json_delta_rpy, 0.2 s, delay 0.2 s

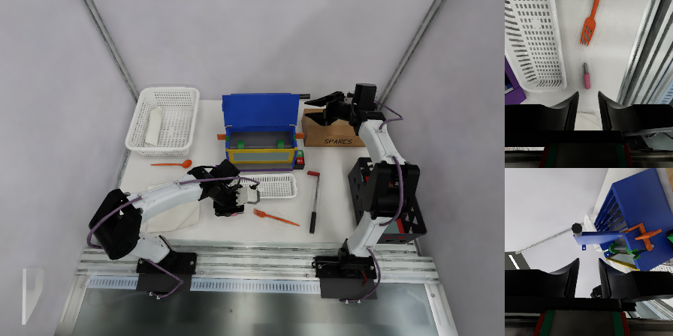R 489 -181 265, 63 67 -40, -42 -14 -90, 39. L 182 100 68, 3 -39 -92, -100 -8 1, 39. Camera -171 2 960, 51 2 -86, 3 -100 0

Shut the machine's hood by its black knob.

{"right": {"position": {"x": 4.5, "y": -5.0, "z": -0.2}, "rotation": {"roll": 0.7, "pitch": 0.7, "yaw": -1.4}, "grip": 0.55}, "left": {"grip": 0.46}}
